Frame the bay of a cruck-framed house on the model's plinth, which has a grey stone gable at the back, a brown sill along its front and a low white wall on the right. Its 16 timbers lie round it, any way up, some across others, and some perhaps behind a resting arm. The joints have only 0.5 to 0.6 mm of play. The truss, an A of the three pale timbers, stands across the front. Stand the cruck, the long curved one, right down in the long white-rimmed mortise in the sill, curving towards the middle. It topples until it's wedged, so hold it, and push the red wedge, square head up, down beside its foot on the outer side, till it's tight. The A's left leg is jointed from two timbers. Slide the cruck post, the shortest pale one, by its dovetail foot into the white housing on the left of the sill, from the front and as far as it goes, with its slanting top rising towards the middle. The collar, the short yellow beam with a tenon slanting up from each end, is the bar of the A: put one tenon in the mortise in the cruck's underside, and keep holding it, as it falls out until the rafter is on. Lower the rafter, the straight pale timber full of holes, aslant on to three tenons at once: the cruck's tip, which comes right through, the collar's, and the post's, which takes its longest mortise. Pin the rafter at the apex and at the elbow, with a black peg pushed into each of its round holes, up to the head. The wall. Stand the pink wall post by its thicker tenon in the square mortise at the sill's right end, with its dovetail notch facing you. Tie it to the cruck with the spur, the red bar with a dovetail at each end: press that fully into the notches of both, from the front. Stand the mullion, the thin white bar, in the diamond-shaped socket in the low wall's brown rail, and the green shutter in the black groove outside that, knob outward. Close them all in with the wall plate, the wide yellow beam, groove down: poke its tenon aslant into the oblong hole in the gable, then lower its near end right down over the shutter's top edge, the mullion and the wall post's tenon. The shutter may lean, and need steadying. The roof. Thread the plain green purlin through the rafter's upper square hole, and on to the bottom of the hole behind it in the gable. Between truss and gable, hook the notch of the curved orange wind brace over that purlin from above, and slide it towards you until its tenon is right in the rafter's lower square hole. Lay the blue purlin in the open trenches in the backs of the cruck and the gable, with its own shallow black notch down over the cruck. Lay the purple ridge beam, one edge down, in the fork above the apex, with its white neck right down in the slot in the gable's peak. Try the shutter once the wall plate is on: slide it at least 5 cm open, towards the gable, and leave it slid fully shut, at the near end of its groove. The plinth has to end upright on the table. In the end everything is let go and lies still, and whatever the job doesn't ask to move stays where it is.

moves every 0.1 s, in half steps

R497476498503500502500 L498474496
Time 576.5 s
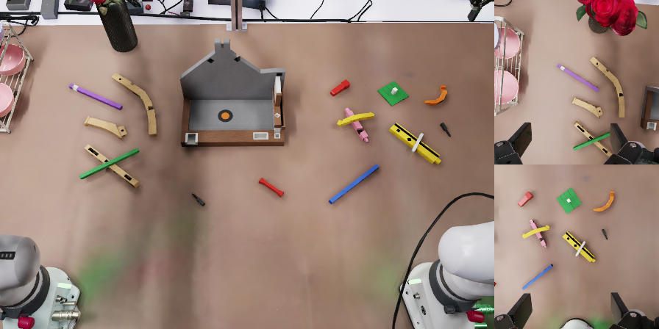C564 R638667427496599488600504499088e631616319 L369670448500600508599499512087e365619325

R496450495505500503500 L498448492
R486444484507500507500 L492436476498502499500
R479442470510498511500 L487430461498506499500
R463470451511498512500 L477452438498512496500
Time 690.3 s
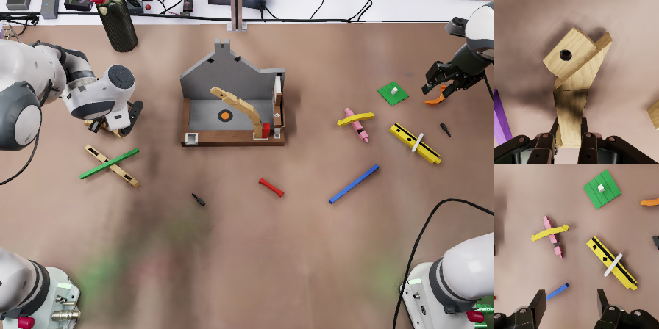C564 R626717417474596499596526505060e636614304 L377779430453587517471503404024e385634345

R450422504498486515500 L498440496
R429436507498484515500 L496434491500496496490
R414454510498482515500 L498432485504490490490
R413470511498484515500 L500438477504486486490
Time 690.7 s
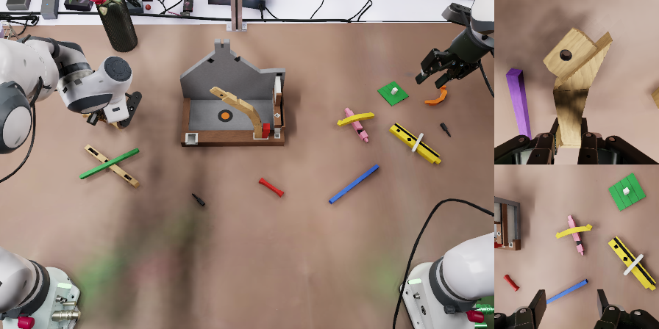C564 R616708417466594497593534510060e636614302 L377771433454586520472507404024e383630341

R410484512497484512500 L501434468504480482490
R411492515497486512500 L506428464508476476490
R407498517495486511500 L512422463510474473490
R433504520496488507500 L512440465507480478490
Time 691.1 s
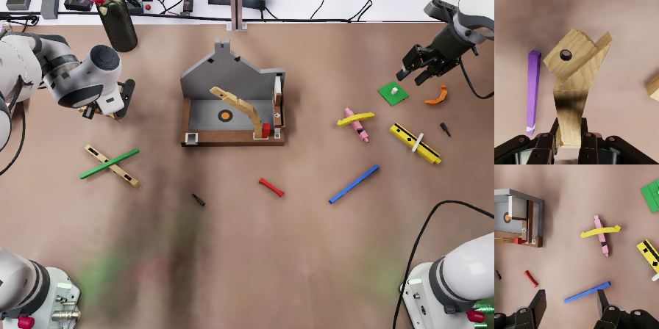C564 R602705417459591495590541514060e635614303 L377761433459589521482515403024e379625334

R433510524496488507500 L519438462508480476490
R427512525496488507500 L524434461509480475490
R415514527495488508500 L532426461511476471490
R435514525497490505500 L525440464508482476490
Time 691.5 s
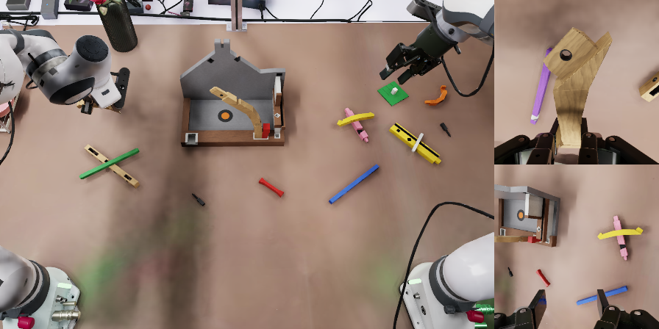C564 R591705417456589493588545517060e633614306 L380751431465591524493522403024e375621326

R431516527497490505500 L529436461509482478490
R425516529496490507500 L534434457510480476490
R410516531497490508500 L540426455511476471490
R431518530497492505500 L533442459508482476490
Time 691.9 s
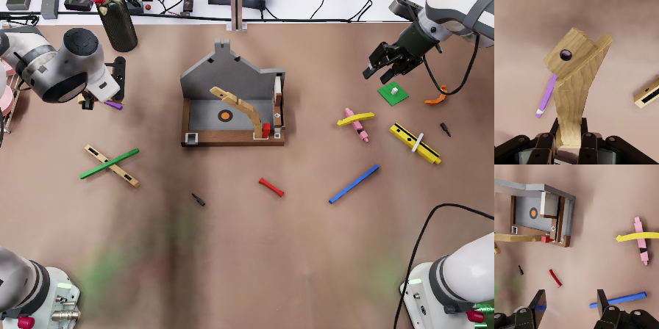C564 R580705418452587490585549519060e630614310 L384741429471592527503530405024e372617317

R427522530499490506500 L537442457508482476490
R423522532499492506500 L541442453510480476490
R410524533499490509500 L552436448512476474490
R430522532499492506500 L543450454507482478490
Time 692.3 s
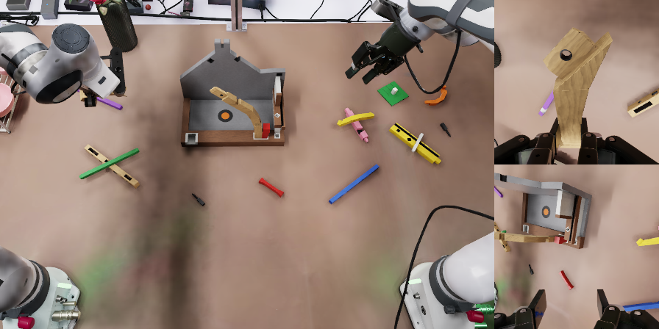C564 R568705418449585487582553520060e627615314 L389733426477592532515536408024e368615309

R426526531499492506500 L548452450508482476490
R420526533499492509500 L550456446508480476490
R409528532499490509500 L561454441512478474490
R429526531500492507500 L551464449507484478490
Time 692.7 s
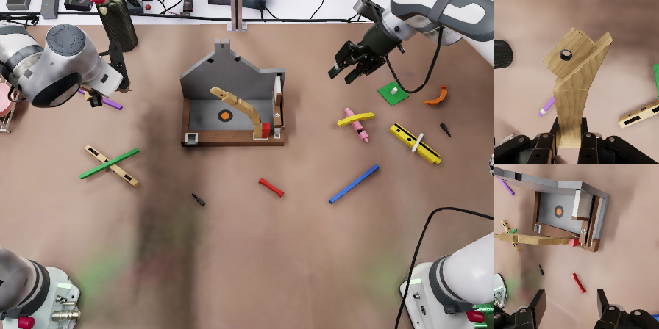C564 R557707419445582484579557522060e624616318 L396726422482592536526540412024e366614302

R424530530500490507500 L556468448508484476490
R420532530499490509500 L559472447509482475490
R406534529499490513500 L568472444513478472490
R428532528499492509500 L555480450509484478490
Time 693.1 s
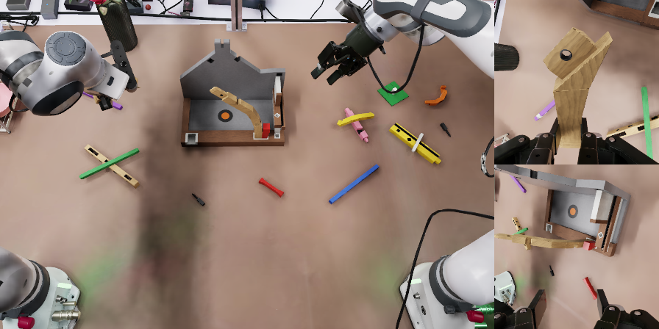C564 R546708419441579481575562523060e621618323 L404722418487590541538542418024e364613295

R425538526498490511500 L557484446509484478490
R419540524499490513500 L559490447510482476490
R406544521497488517500 L568492444513478475490
R428540521500490512500 L550494454510484480490
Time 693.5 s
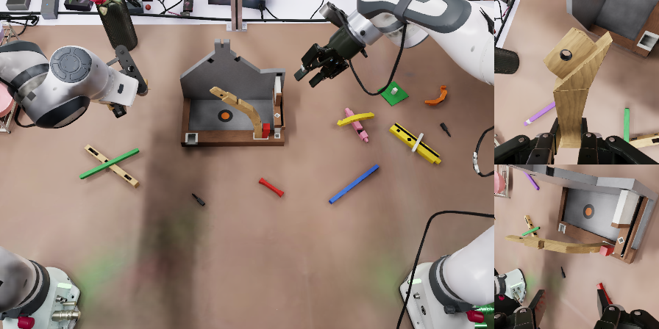C564 R535711419437574477570568524060e617620328 L414721412493589545550542424024e364614291

R428550516499490513500 L548500454512484481490
R427558511497490517500 L545504458514482481490
R419566506496488521500 L554510456517480480490
R438558508497490517500 L537508464512484484490
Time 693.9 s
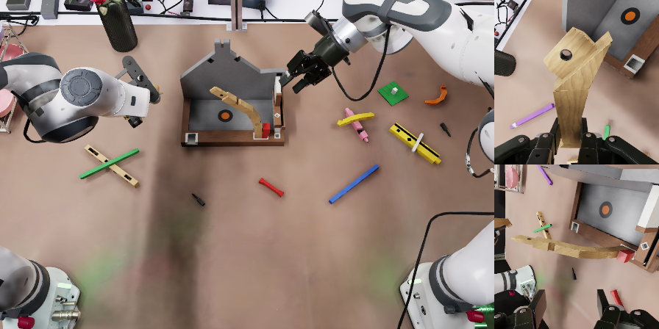C564 R525716417431567472562574525060e613623333 L423723406498587550560541432024e365614288

R460546515499494509500 L538516465514484485490
R480530521 L542522467516480482490
R489518521 L546528468517478480490
R493514519 L553542465518478478490
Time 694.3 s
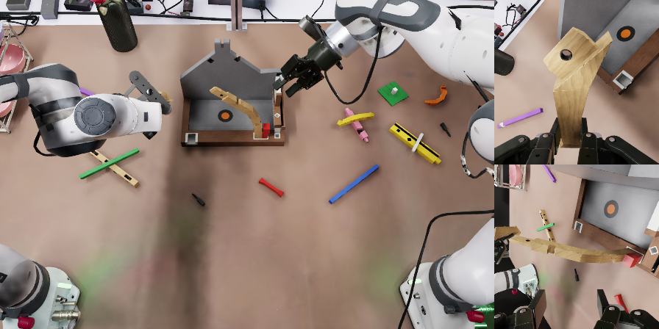C564 R522718417430565471560576525060e611625336 L431726401500582557570540441024e369614287

R494516517 L555554469517478477490
R495518516 L556560471515478476490
R497518512 L557570477512476477490
R498514511 L560576483512476474490
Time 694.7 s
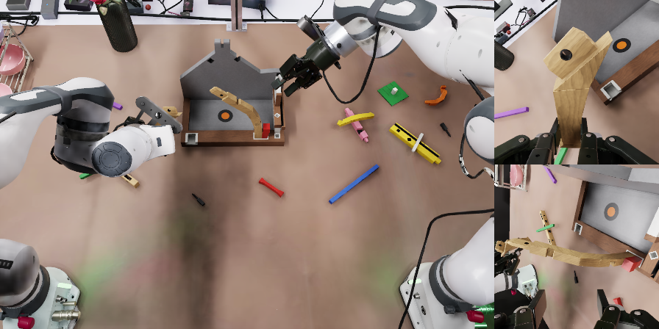C564 R521720419430565471559576526060e611626337 L438735394502576565580538454024e377615288

R499506506 L565572494512478474490
L566574504513476475490
R501494498 L567580509514474474490
R502494497 L566580511512476474490
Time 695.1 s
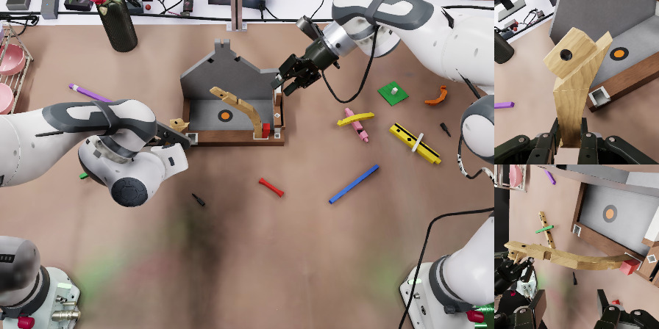C564 R521721420430565471559576527060e610627339 L445745392502568573589532468024e381616300

R503496495 L563588513511476471490
R501496494 L561596515512474470490
R501496494 L553586514509476475490
R501496494 L550590518510474473490
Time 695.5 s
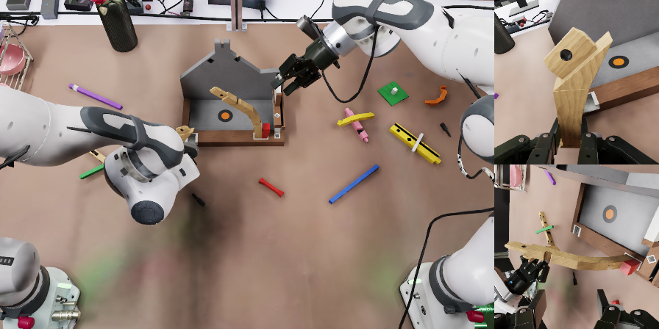C564 R521721420430565471559576527060e610627339 L450756393502561579596521481024e383620321

R501496494 L544582523512474474490
R501496494 L534568524512478477490
R501496494 L527560529511478479490
R503496495 L519548533513478480490
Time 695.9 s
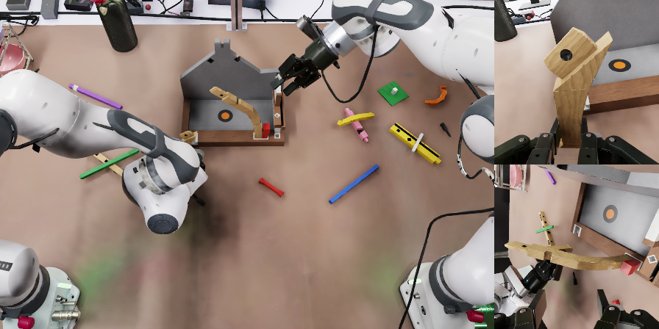C564 R521721420430565471559576527060e610627338 L454766396500556583599510493024e386629337

R503498495 L515534533511480483490
R503498495 L512522534510484488490
R503500495 L510514530508488491490
R503502495 L506508528507490493490
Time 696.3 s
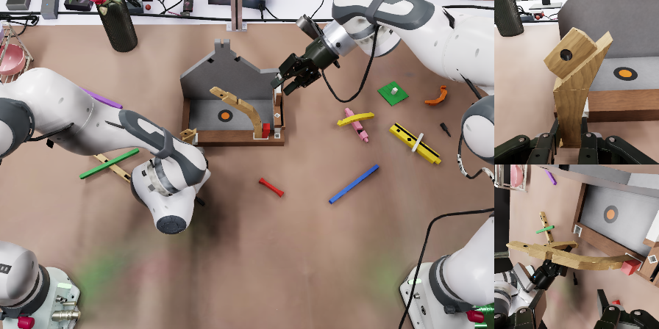C564 R521720420430565471559576527060e610626338 L455769401498552586600503501024e389634344

R503502495 L506506520505492496490
R502502497 L504506519504494498490
L504504519e497520524
L503506521e493520526
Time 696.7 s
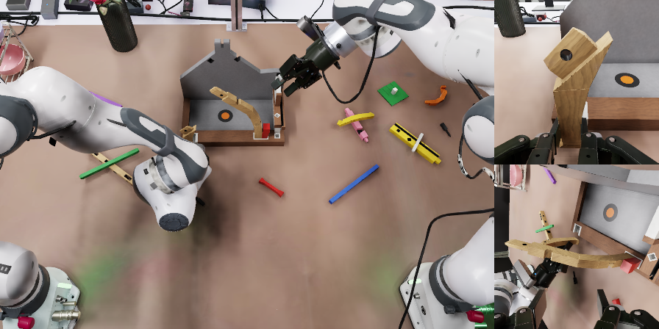C564 R521720419430565471559576527060e610626338 L456769404498550586600500503024e389636345

L501506517
L500508512
L499508509
L500506504
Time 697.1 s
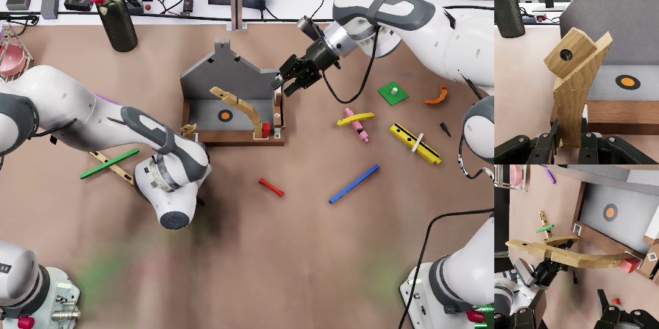C564 R521720419430565471559576527060e610626338 L456769405497550587600500503024e389636346

L500504504
L501504503
L501504503
L501504503
